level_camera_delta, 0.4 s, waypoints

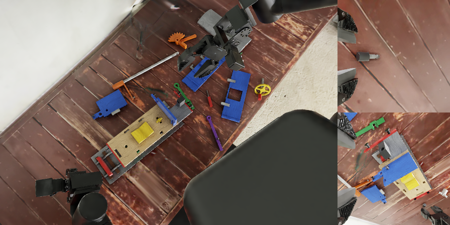R 67 745 355, -57 74 -34, -79 -61 -1, 69. L -387 901 -46, -54 83 -9, -16 0 99, 46. Camera 953, 0 96 27, 100 0 0

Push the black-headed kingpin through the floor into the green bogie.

R500500500500500500501 L485527498500501500499
